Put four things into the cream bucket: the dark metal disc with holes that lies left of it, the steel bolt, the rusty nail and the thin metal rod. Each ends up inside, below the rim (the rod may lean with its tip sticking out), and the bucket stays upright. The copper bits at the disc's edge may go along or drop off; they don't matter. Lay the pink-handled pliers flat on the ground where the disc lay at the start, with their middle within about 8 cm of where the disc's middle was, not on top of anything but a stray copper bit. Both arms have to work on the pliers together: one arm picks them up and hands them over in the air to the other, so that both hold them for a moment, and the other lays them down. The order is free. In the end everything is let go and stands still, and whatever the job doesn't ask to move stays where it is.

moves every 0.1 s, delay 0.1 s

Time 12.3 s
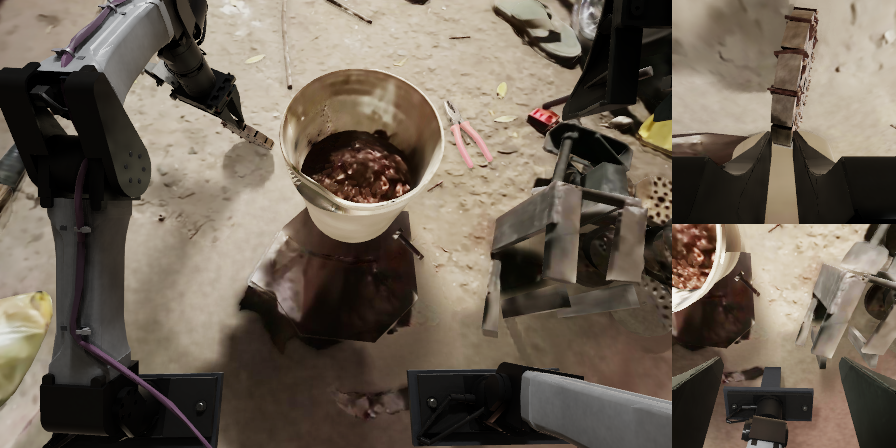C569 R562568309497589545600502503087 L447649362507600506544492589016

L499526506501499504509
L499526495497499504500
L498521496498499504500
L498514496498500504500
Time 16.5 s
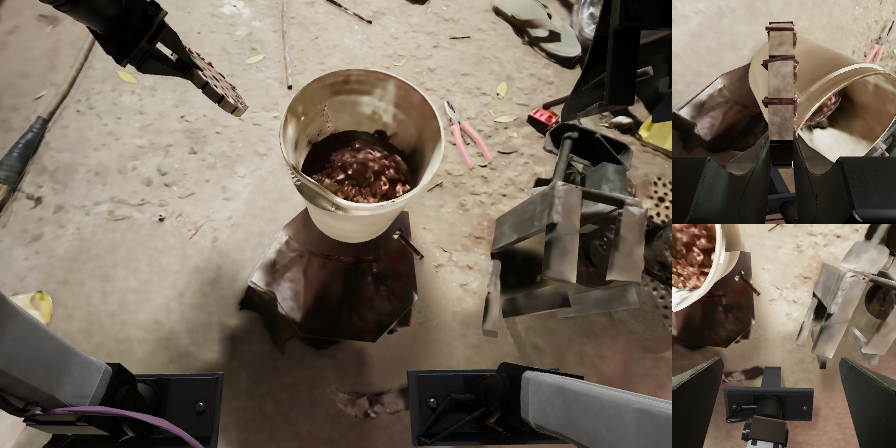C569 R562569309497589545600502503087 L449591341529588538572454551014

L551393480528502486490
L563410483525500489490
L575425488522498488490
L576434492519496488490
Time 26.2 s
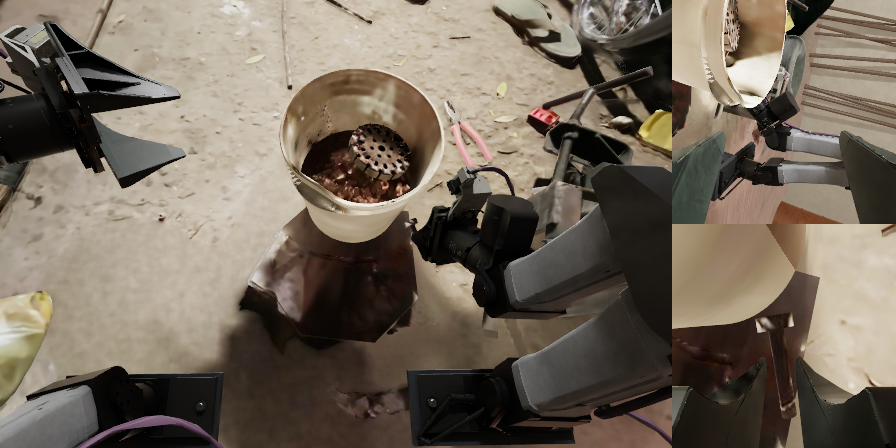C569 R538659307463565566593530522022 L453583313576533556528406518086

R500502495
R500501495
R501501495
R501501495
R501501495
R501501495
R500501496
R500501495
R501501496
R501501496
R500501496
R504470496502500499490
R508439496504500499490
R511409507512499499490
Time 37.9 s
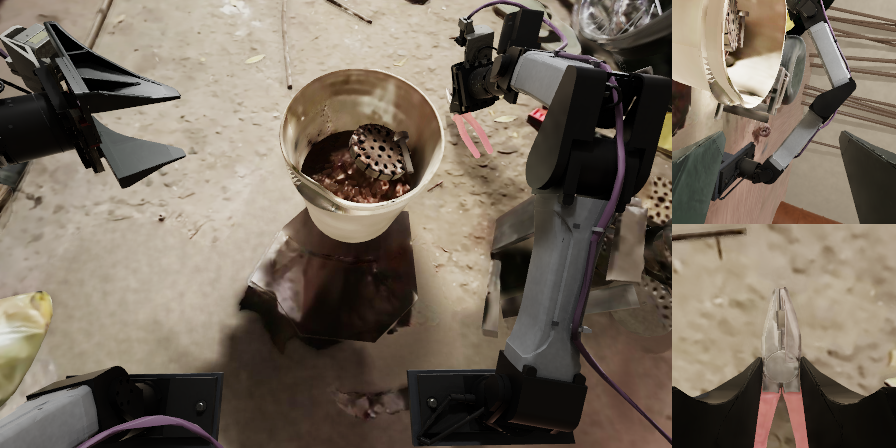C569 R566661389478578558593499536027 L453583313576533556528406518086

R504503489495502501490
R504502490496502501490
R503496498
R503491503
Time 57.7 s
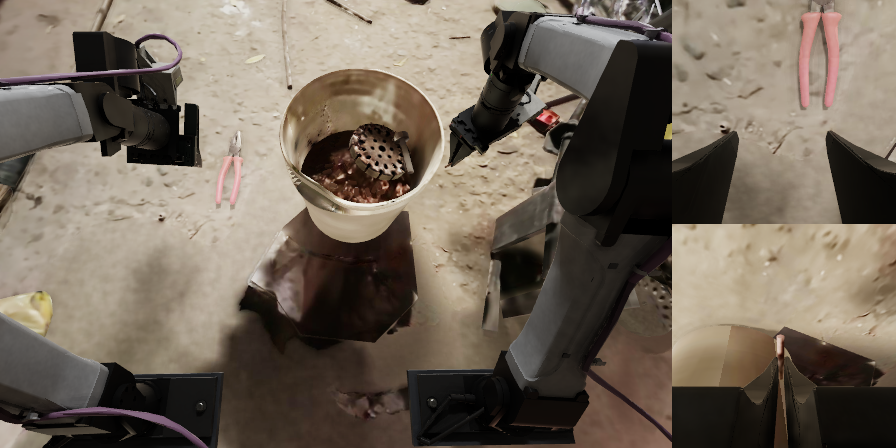C569 R555642340507600498553495415004 L426642336503589546600500494066

R496414514508500498497
R492424513507500498497
R485431512509491498497
R480441509509482497497
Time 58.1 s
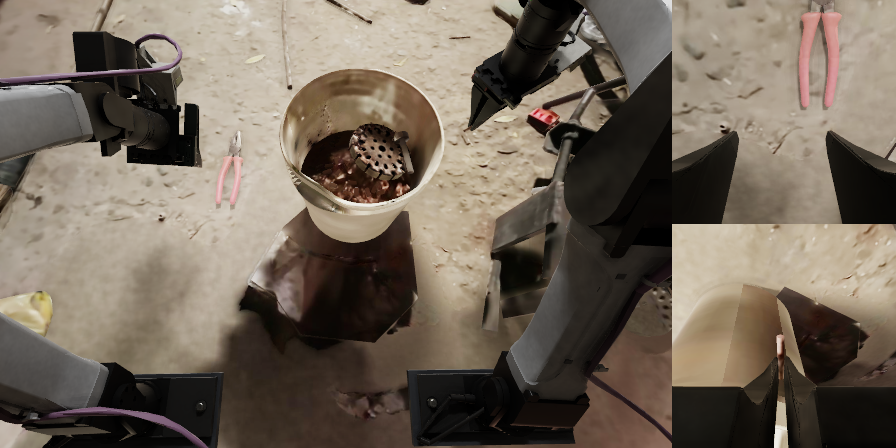C569 R554616341507600500554496416004 L426642336503589546600500494066

R471450503511469496497
R464453500513459495497
R455463492512456494497
R450463490513455495497
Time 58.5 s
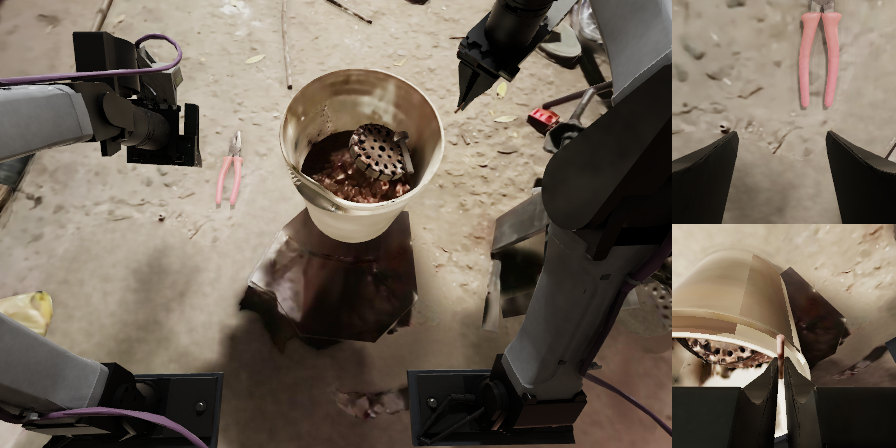C569 R543605340508600506576498435004 L426642336503589546600500494066

R442467486513461496497
R437477484510466496497
R431489487508470497497
R428495490507472497497
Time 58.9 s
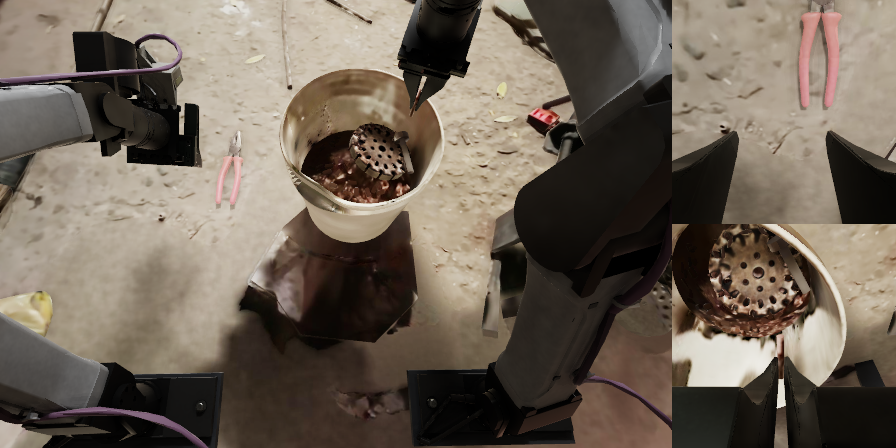C569 R522600335505598517596500471004 L426642336503589546600500494066

R436505490506474497497
R443514491505476497497
R462523494505486498497
R479530495505494499497
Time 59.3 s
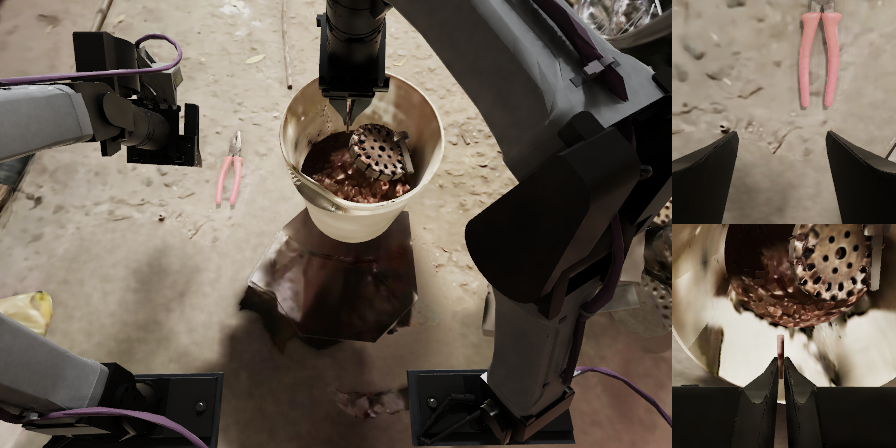C569 R499603330500597523600500500004 L426642336503589546600500494066

R493541498504499500497
R500541500505501501497
R502536500504501500497
R502532500502501499497
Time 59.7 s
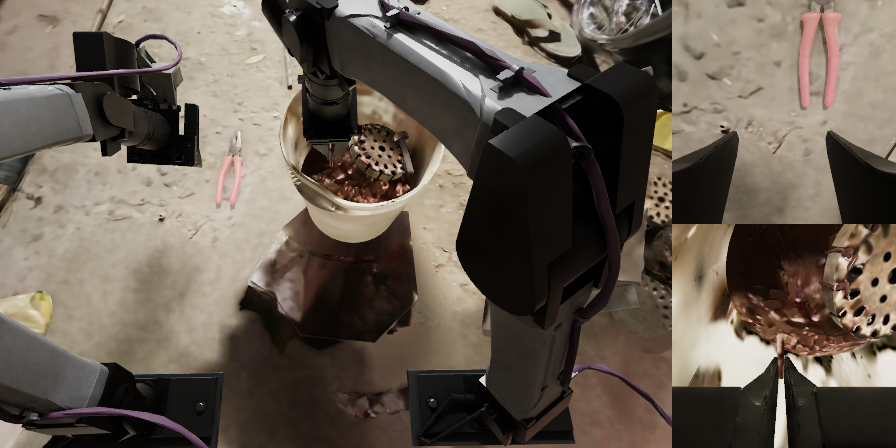C569 R495625329500597522600499504004 L426642336503589546600500494066

R501523502503501500497
R500521503
R501513501
R500505502
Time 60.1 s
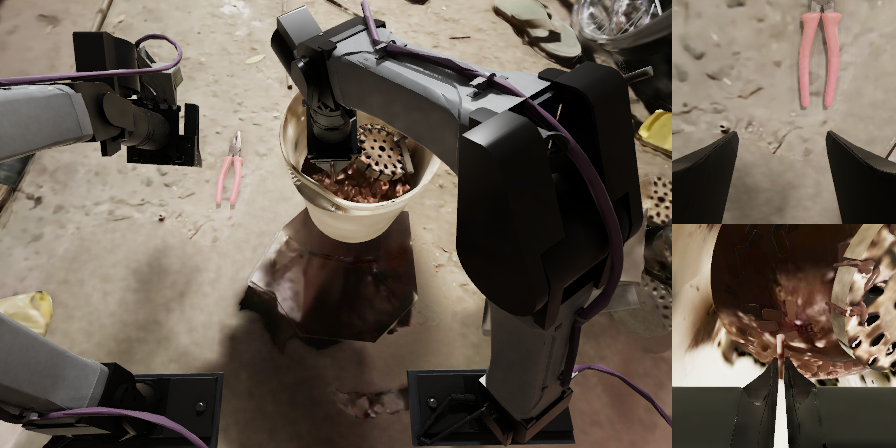C569 R496634328500597523600499504004 L426642336503589546600500494066

R501501503501501500497
R502500504
R501500504
R501500504
R501500504
R501500504
R501500504
R501499504
R501499504
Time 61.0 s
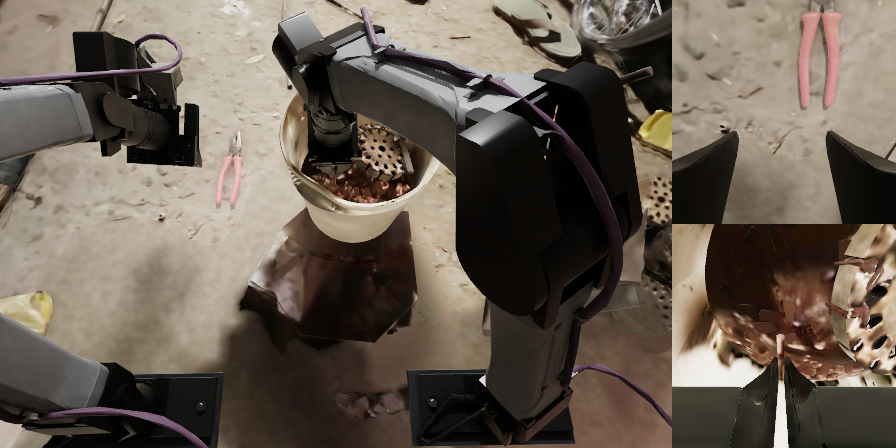C569 R496635328501597523600498504004 L426642336503589546600500494066

R501499504
R501499504
R501499504
R501499504
R501499504
R501499504
R501499503500501500520
R500499502500501500520
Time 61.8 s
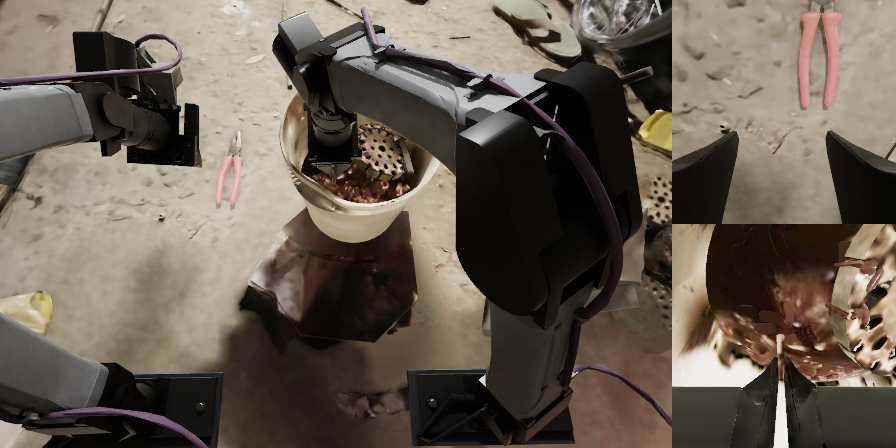C569 R496635328501597523600498504006 L426642336503589546600500494066

R500499502500500500515
R499498502
R497467505504500502500
R495436508507499504500
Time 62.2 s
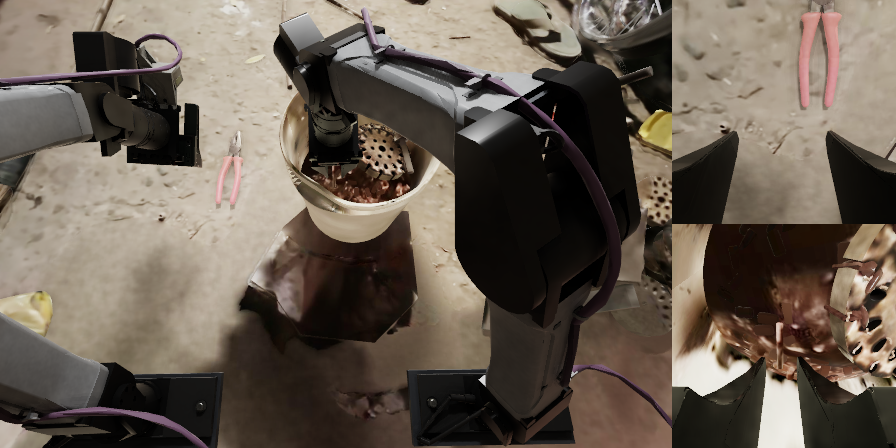C569 R497635327502598521600497504023 L426642336503589546600500494066

R492411511513496505500
R490396513520493507500
R501398518522491508506
R513407524522491507506
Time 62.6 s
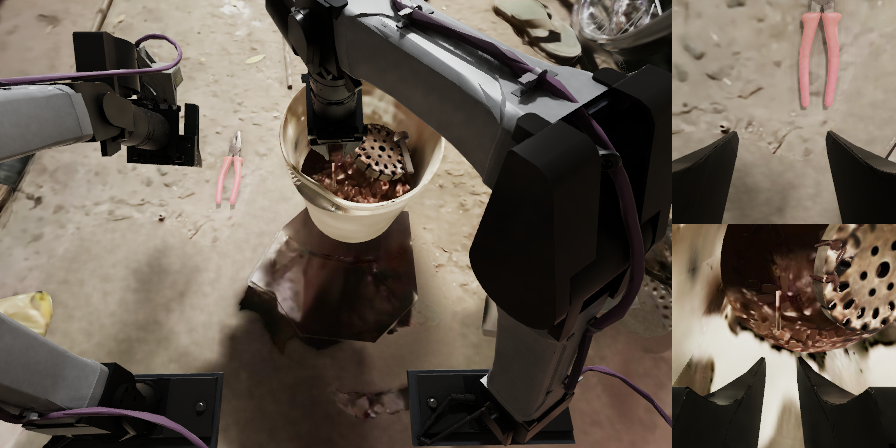C569 R496613330497595530600500507025 L426642336503589546600500494066

R525435537520489506526
R537458548519488505522
R542476560518486504535
R542485562517483503523
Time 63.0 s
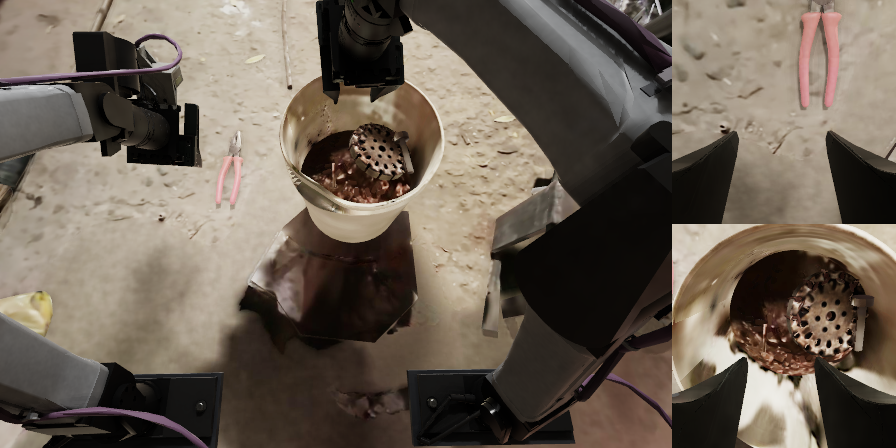C569 R505601344490588546599504513054 L426642336503589546600500494066

R538490563516481502527
R535496564516481502514
R529500566516480502508
R526499567517480502500
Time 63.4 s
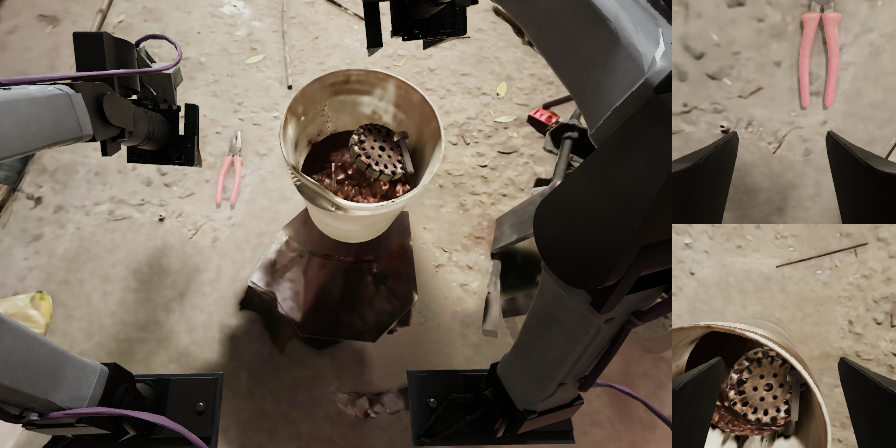C569 R521602367483579559597504523085 L426642336503589546600500494066

R522501568518480503500
R520504566519481503500
R515514557516483503500
R510523548513484503500
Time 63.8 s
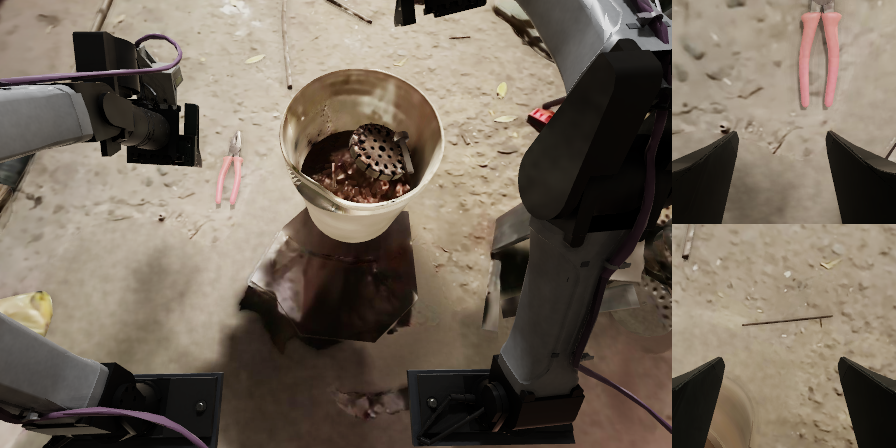C569 R533609393471565570593501537085 L426642336503589546600500494066

R502544532508488502500
R497559522503491502500
R494571511500493502500
R493581507498494502500
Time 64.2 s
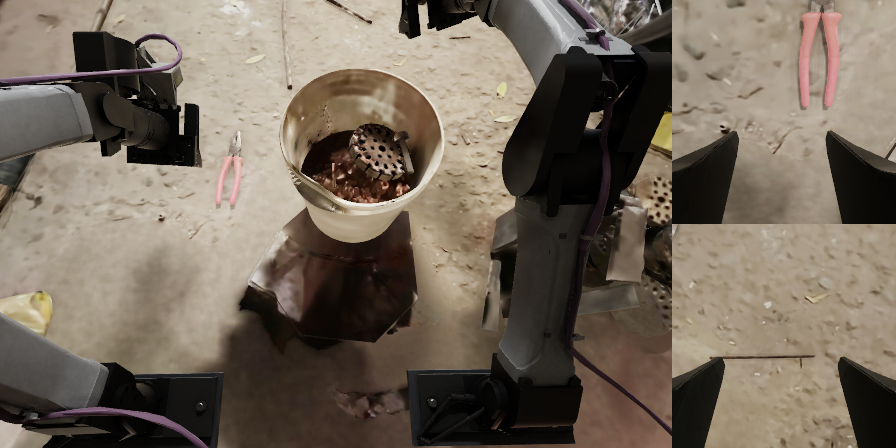C569 R535626404465559573590499544085 L426642336503589546600500494066

R495578507498496501500
R497568510500497501500
R498548509501497501500
R498531509502497501500
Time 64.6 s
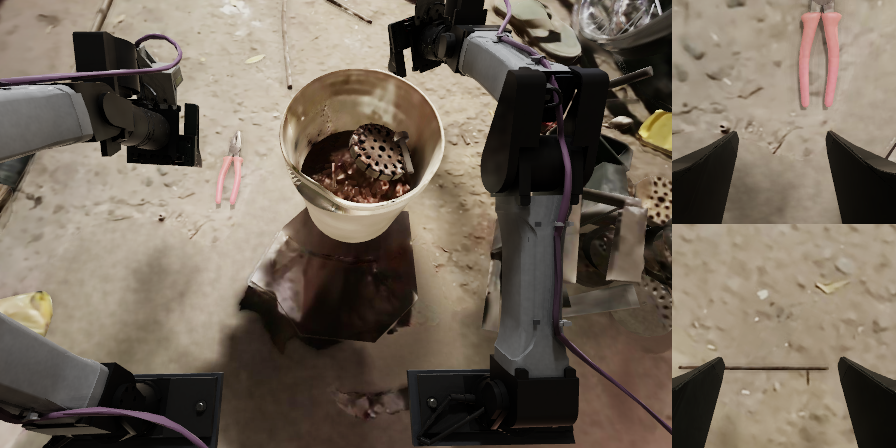C569 R535651405465561571589500545085 L426642336503589546600500494066

R498514512504497501500
R497505516506497501500
R497497514506497501500
R496493510505497501500
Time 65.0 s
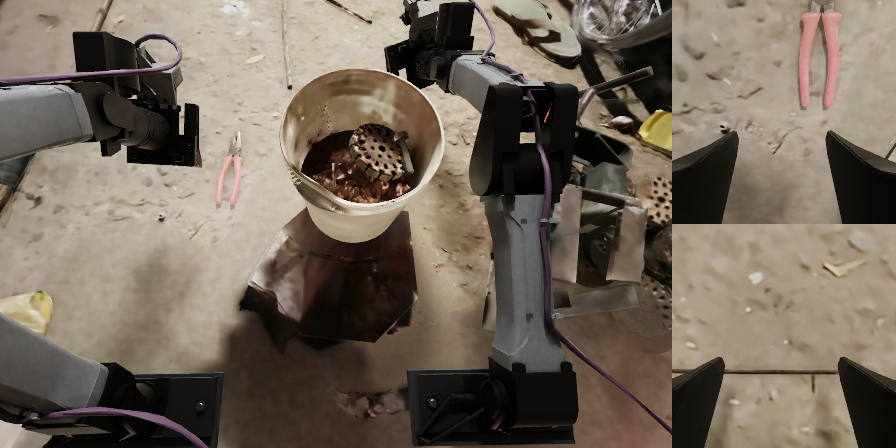C569 R535662406465562570589501545085 L426642336503589546600500494066

R494496504502497501500
R491499500501498501500
R491499500
R492499500
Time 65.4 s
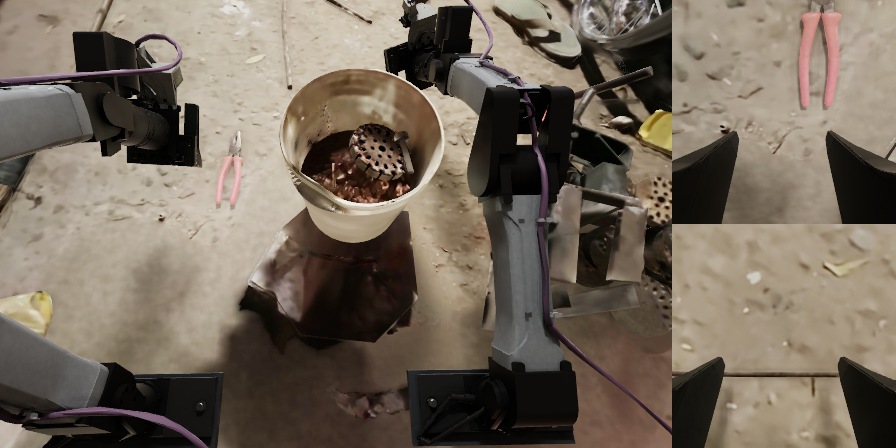C569 R535663406465561571589500545085 L426642336503589546600500494066

R492500499
R493499499
R493499499
R493499499
R492499500
R492498500
R494498500
R495498500
R495498500
R495498500
R495499500
R496499500
R496499500
R496499500
R496498500
R496499500
R496498500
R495511498497498498500
R495523497494497496500
R493528498494497496500
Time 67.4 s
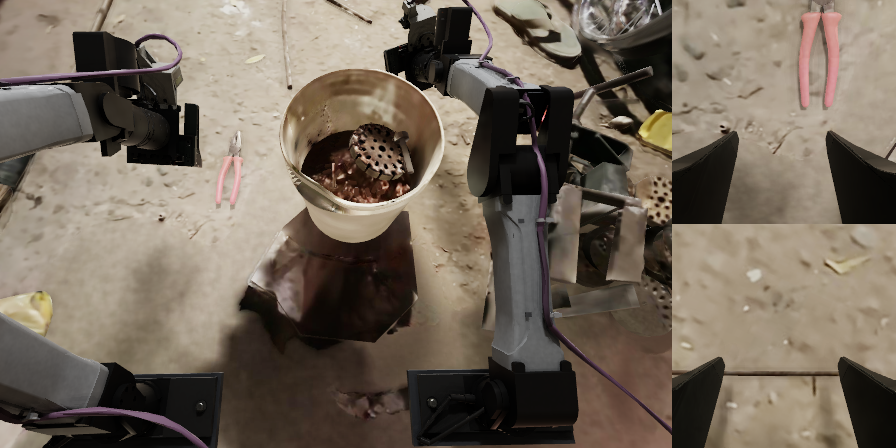C569 R535665405465564569589501545085 L426642336503589546600500494066

R493526501497497496500
R493517504500497497500
R494509507502498497500
R496511504
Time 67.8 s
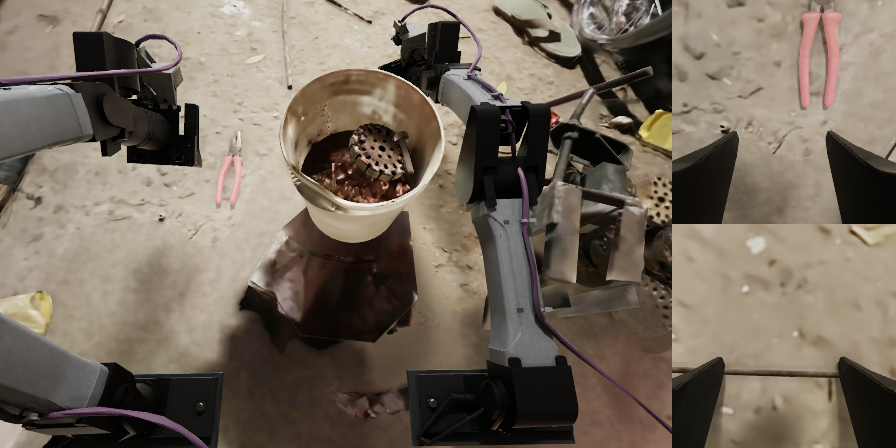C569 R534674404465568564588502547085 L426642336503589546600500494066

R496516501499499498500
R496516499498499498500
R497515496497499498500
R500515489494499496500
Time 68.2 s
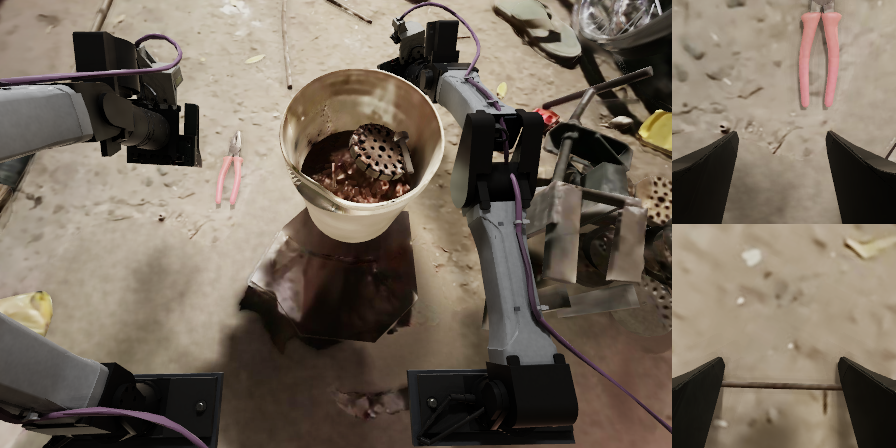C569 R534674406465567565588500547085 L426642336503589546600500494066

R504515484492499495500
R508514477488500493500
R513513470484500491500
R519513466484501491500
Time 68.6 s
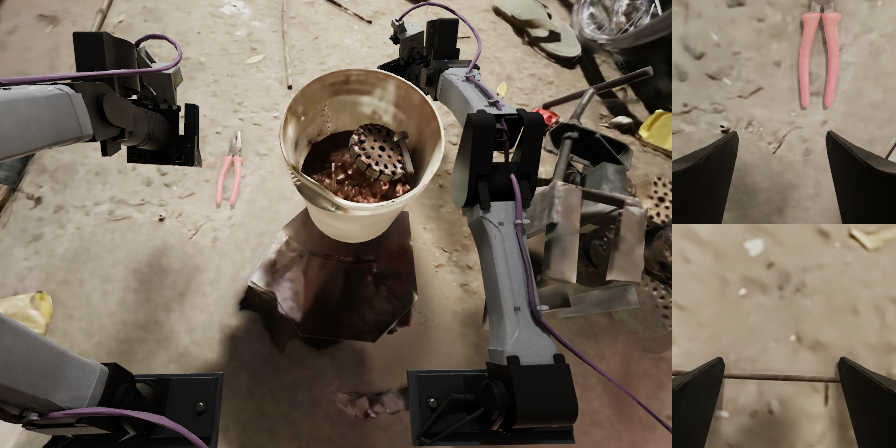C569 R535675404466571561588501548085 L426642336503589546600500494066

R524511467486501491500
R524511464485502492500
R526510464485502491500
R527510464483503490500
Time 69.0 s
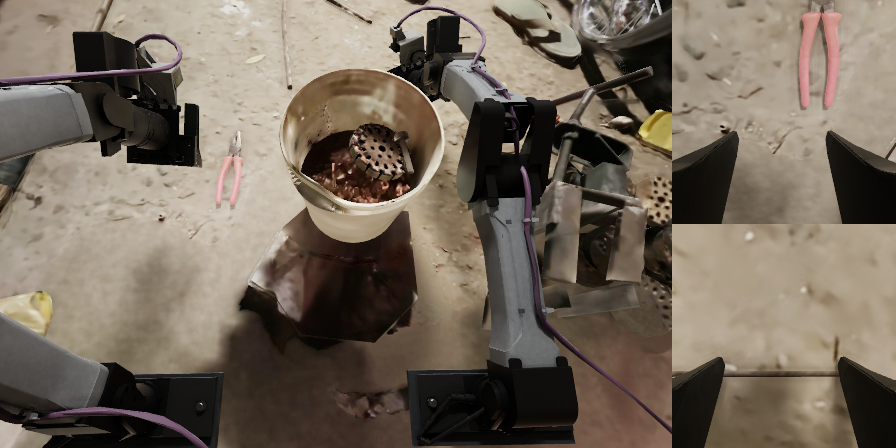C569 R538675394471581550587500550085 L426642336503589546600500494066

R527510464481503489500
R527510466483503490500
R526510471487502491500
R518480486496502496500
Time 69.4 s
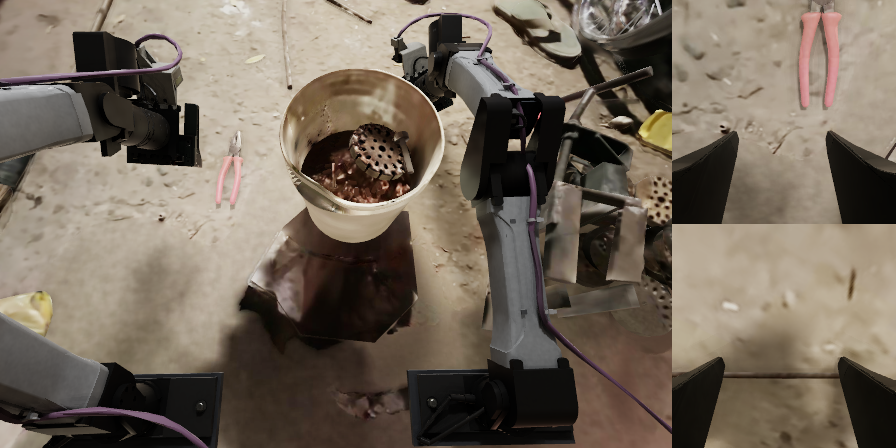C569 R542675386478590537587501549085 L426642336503589546600500494066

R512450496502502500500
R504445499503514501500
R495440507506525500500
R492446507506538500500
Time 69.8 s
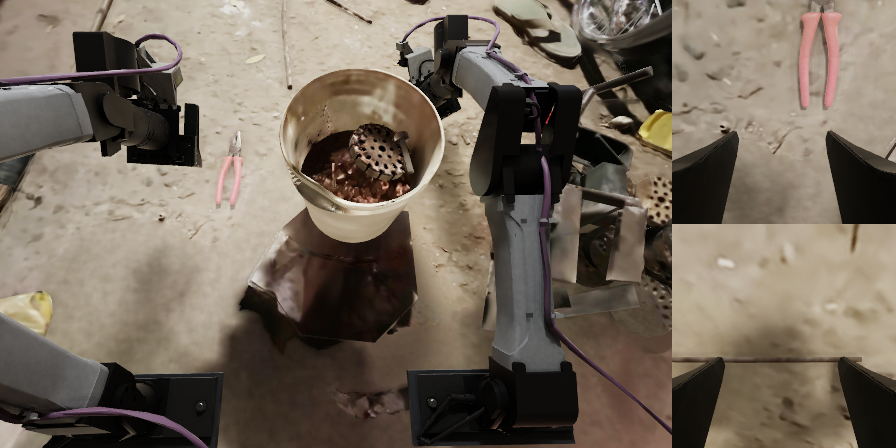C569 R545672380482593533590502544085 L426642336503589546600500494066

R492457502503547501500
R491466495501552502500
R494470494500555502500
R497475493499557502500
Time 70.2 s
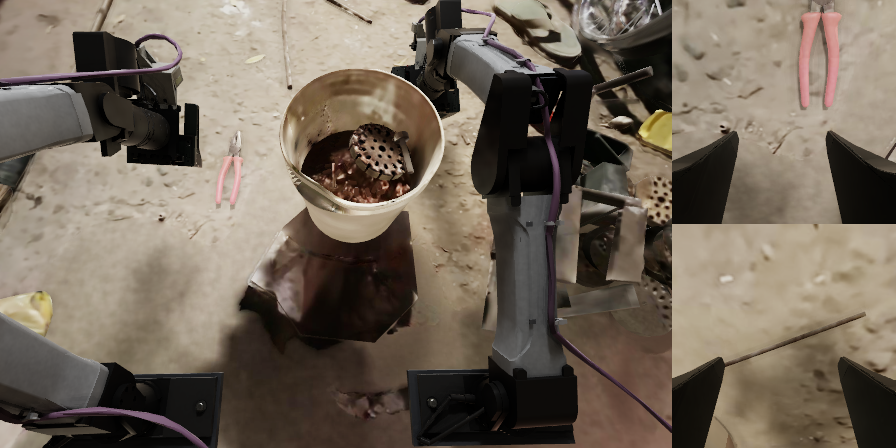C569 R542666378497593536600502504085 L426642336503589546600500494066

R498479497501558501500
R498474504504559500500
R496475506505559499500
R496485504505555499500
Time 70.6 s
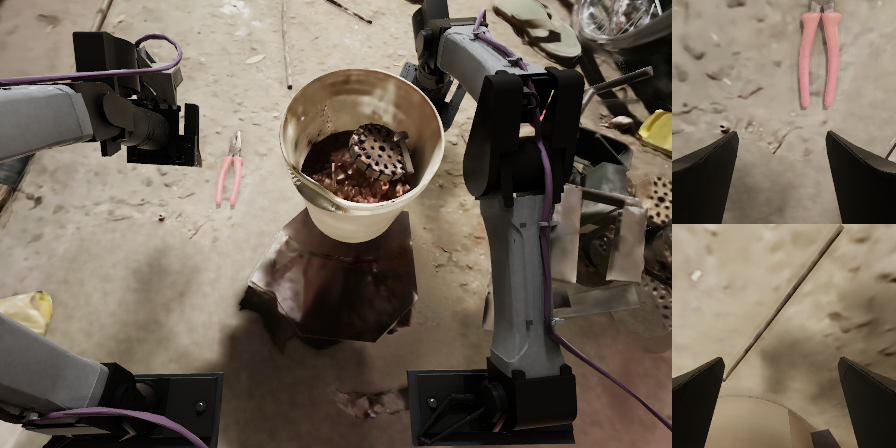C569 R541660372517596523583499445085 L426642336503589546600500494066

R496497501504552499500
R499514500503536498500
R501526503503522498500
R501519503503512498500
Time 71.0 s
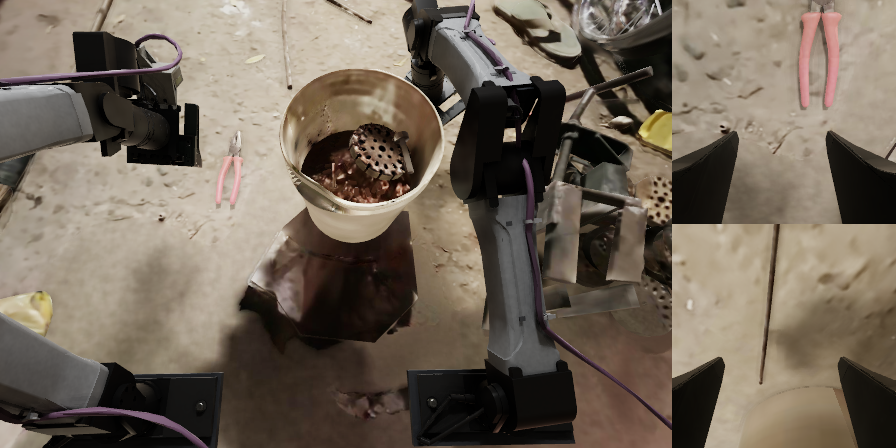C569 R540663371525596515556498417085 L426642336503589546600500494066

R501511500501506497500
R504504499500504498500
R505502499
R505502499
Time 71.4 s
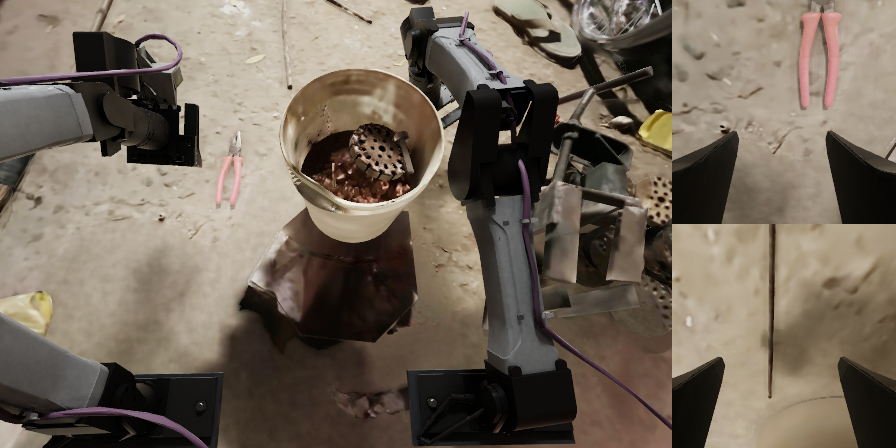C569 R540666371525596514552499414085 L426642336503589546600500494066

R504502498
R503500500
R503499500
R503498501
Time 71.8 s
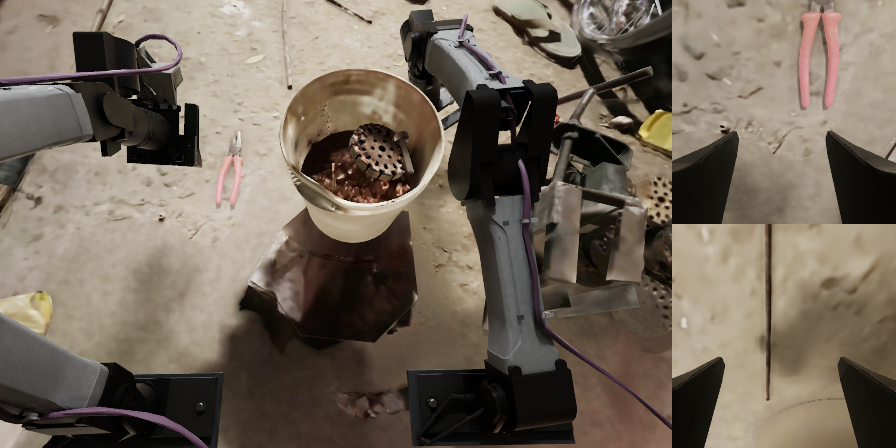C569 R540667370525596513552498414085 L426642336503589546600500494066

R503498501
R502498501
R502498501
R502498501
R503498501
R503498501
R503498501
R503498501
R502510500499498499500
R500522500498495499500
R500526500498495499500
R500525500498496499500
R500516503500497499500
R499510507502498498500
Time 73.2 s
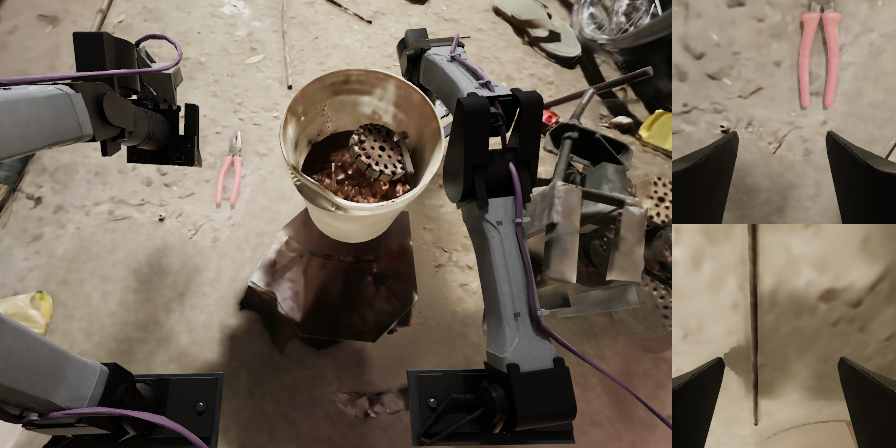C569 R541675369526596510553495416085 L426642336503589546600500494066

R500513504500498498500
R502518501499498497500
R503516497498499497460
R503515494497499497460
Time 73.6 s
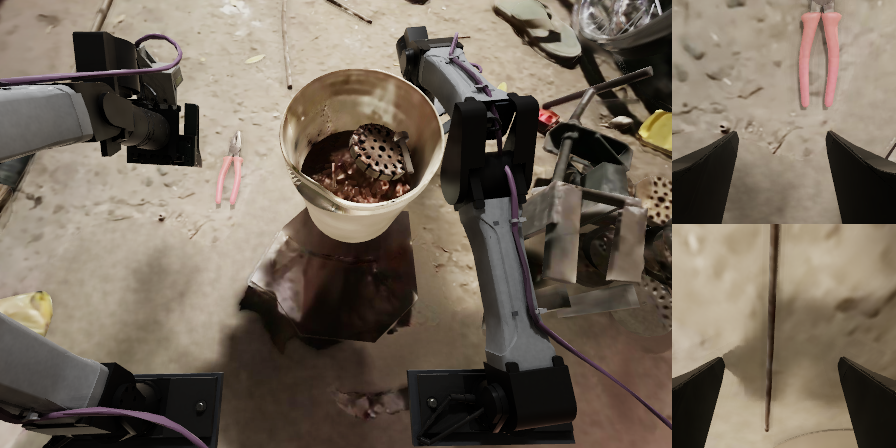C569 R540676372525596514554498416077 L426642336503589546600500494066

R504514492496499497460
R503513492496499497460
R503512492496499497461
R503512492496499497482
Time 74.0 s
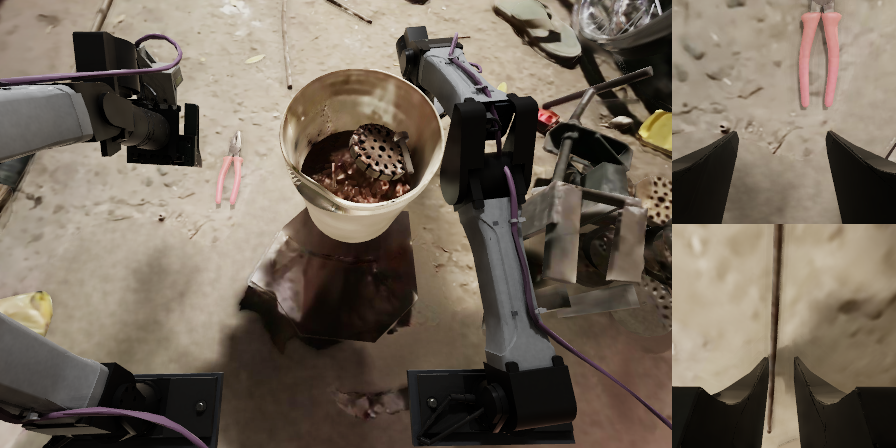C569 R540676372525596514554498416011 L426642336503589546600500494066

R503512493496499497500
R503512494497499497500
R502512494497499498500
R502512493497499498496
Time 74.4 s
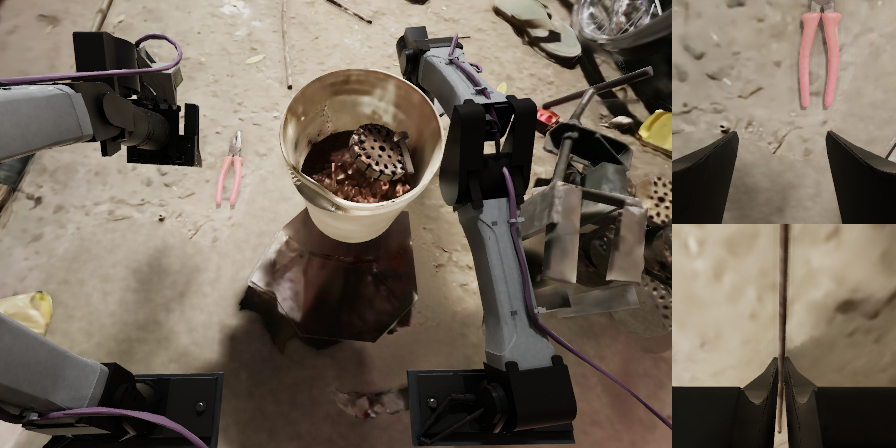C569 R540676372526596513554497416004 L426642336503589546600500494066

R511492498500499498496
R519472503503500498496
R521464499503500498496
R524456499503500498496
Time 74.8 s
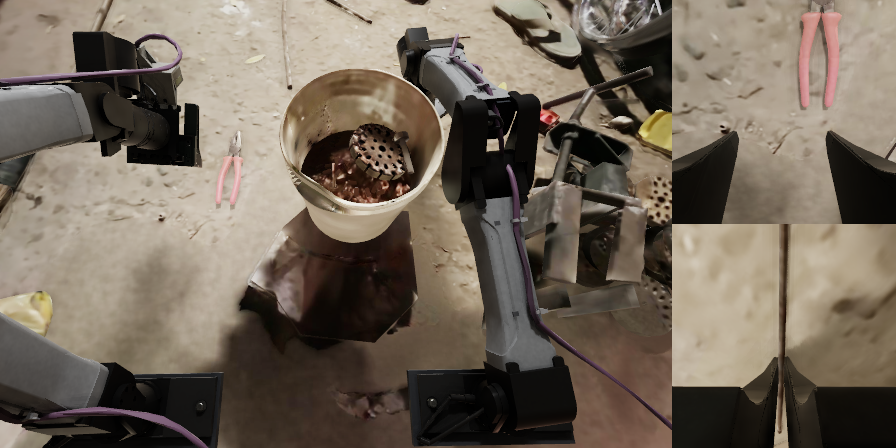C569 R542676369526596511554495416004 L426642336503589546600500494066

R524448504505500499496
R521444507507499499496
R514452508507498499496
R508464509506498500496
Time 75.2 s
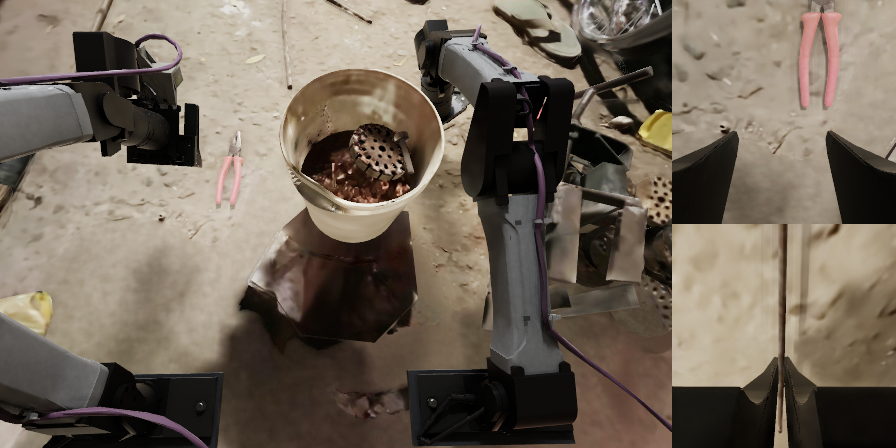C569 R548668367526596511553495415004 L426642336503589546600500494066

R502483504503498499496
R500497498499499499496
R500495499
R500494501
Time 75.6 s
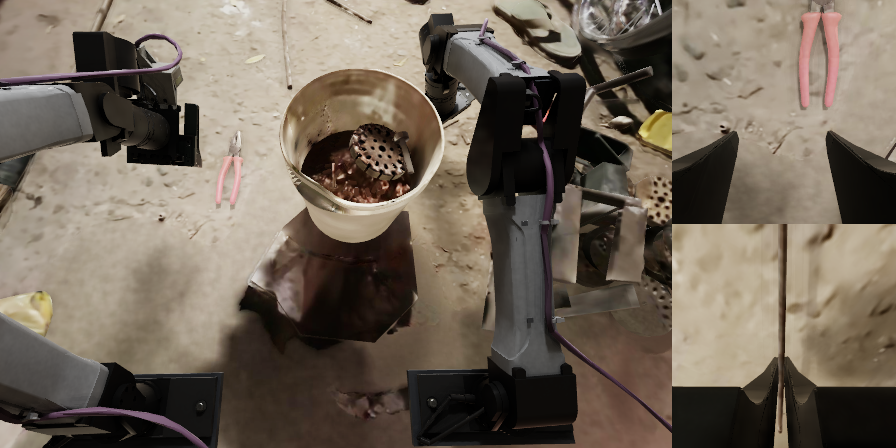C569 R548667367526596511553495416004 L426642336503589546600500494066

R500493503
R501493503
R501493503
R501493504
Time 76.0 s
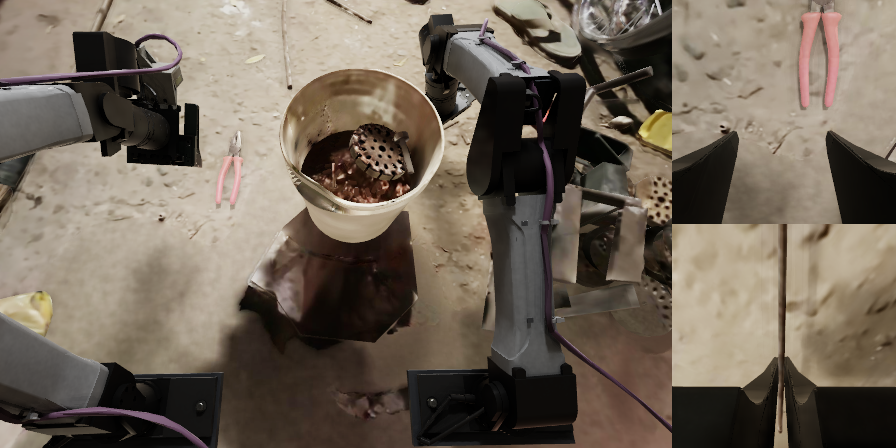C569 R548667367526596511553495416004 L426642336503589546600500494066

R501493504
R500493504
R500493504
R501493504
R501493504
R501493504
R501493504
R515465498503499500496
R530437493504499501496
R540416488504499500496
R547400493508500500496
R546398494509499499496
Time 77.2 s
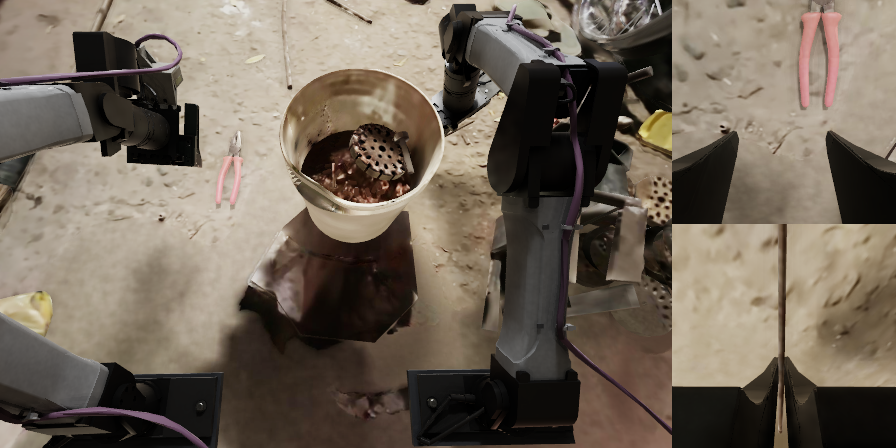C569 R556655362526596508553493415004 L426642336503589546600500494066

R541405491508497499496
R535415487506497499496
R531417489507497500496
R510418489508490500496
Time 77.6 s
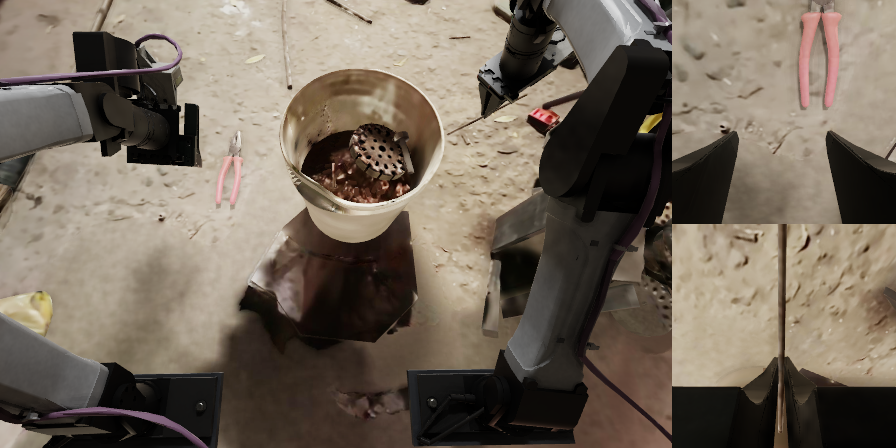C569 R569631357526596509552494415004 L426642336503589546600500494066

R490420491509482500496
R465431486507471500496
R448441483505462501496
R431449479503456501496
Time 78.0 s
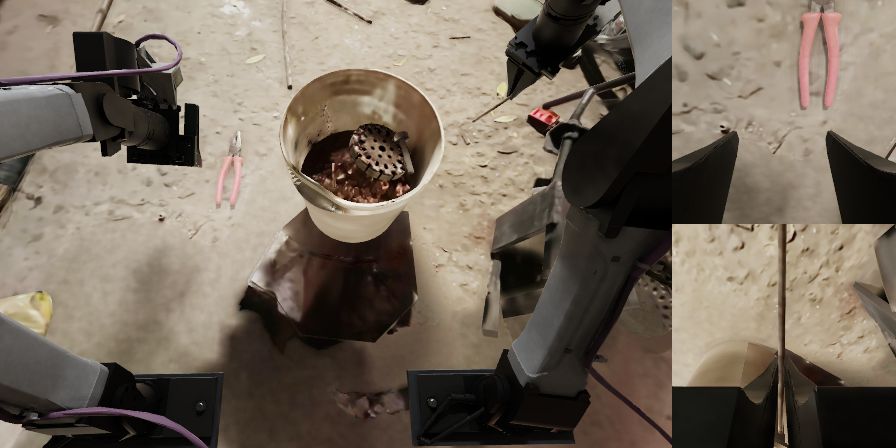C569 R568612353524596516565497424004 L426642336503589546600500494066

R426455476502454501496
R425458475502454501496
R426458475503454501496
R426468474504455502496
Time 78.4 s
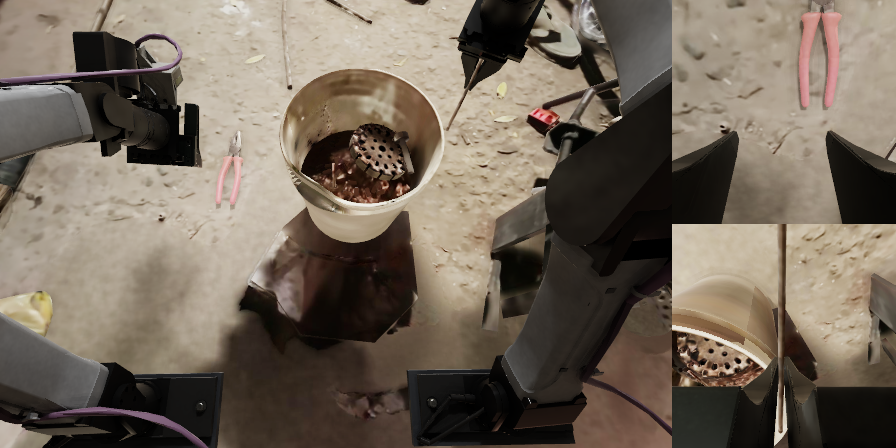C569 R544601346513596524592498461004 L426642336503589546600500494066

R426476474504455502496
R426483472504456502496
R426489471503456502496
R434497473503458503496
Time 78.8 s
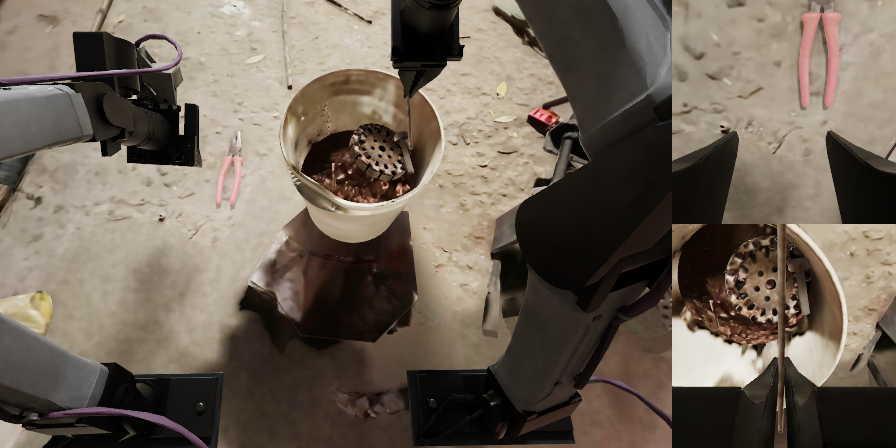C569 R515598337498596528599499512004 L426642336503589546600500494066

R442502475503460503496
R463516482503474502496
R479528488503486502496
R492540491502494502496
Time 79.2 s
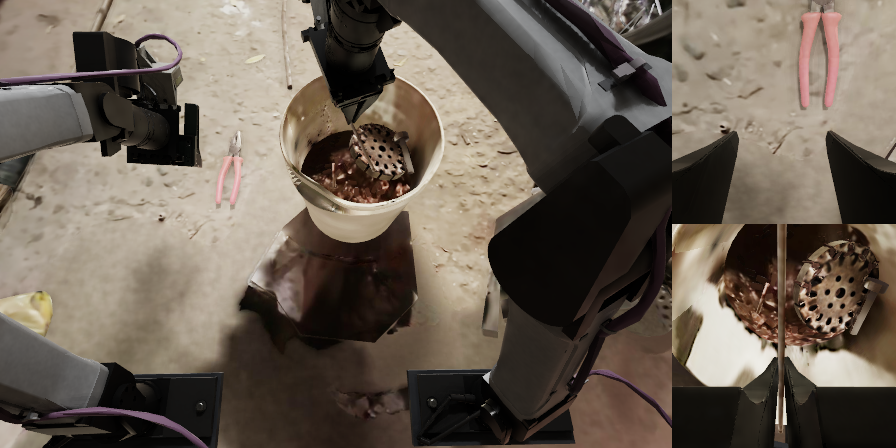C569 R500606332489596527592499540004 L426642336503589546600500494066

R498546493502497502496
R501545493500498501496
R502543492498498500496
R501531495
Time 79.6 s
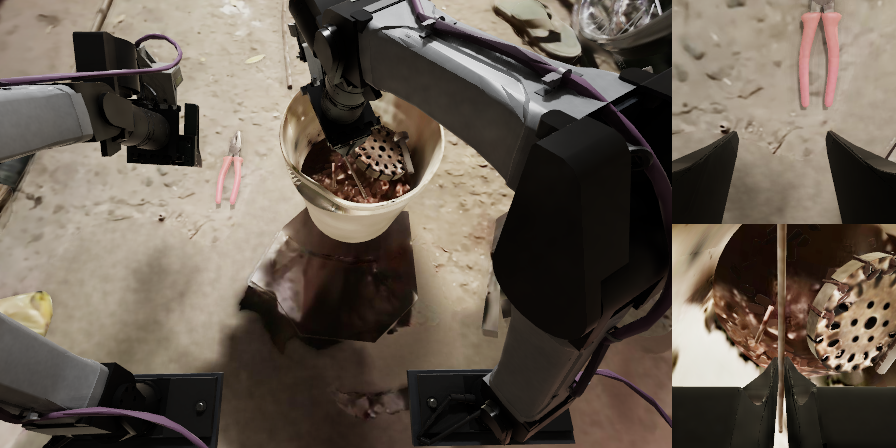C569 R500625331488596527591499542004 L426642336503589546600500494066

R500528495
R500519495
R500512495
R502505498
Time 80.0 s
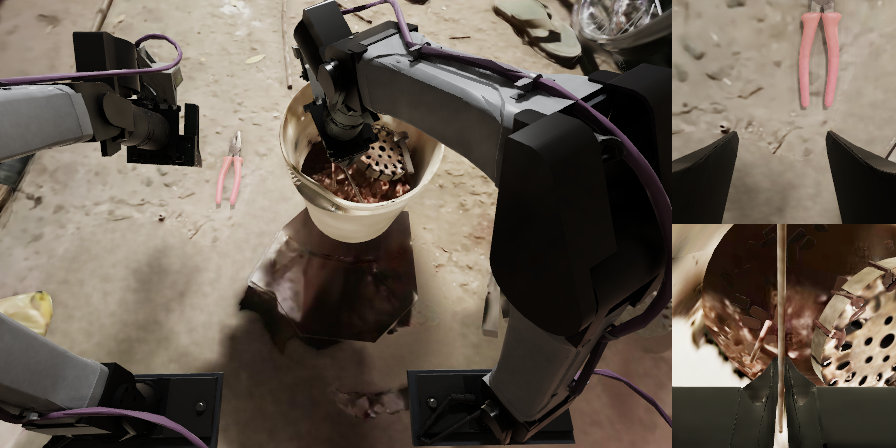C569 R500632331488596527591499542004 L426642336503589546600500494066

R504503500499499500496
R503503499
R503503499
R503503499
